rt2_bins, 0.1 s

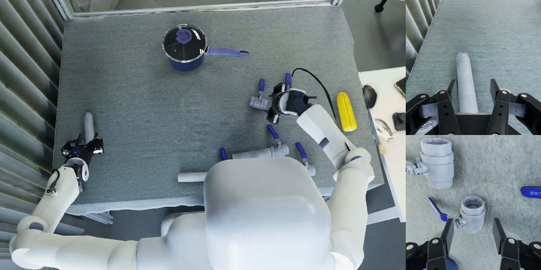R 519 -210 79, 40 15 -90, -89 31 -34, 52. L 444 442 72, 80 -1 -60, -2 -100 0, 54. Camera -6 54 1277, 33 -1 -94, -7 -100 -1

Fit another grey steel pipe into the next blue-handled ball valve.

0 129 128 126 129 128 126 103 129 129 126 127 126 135 100
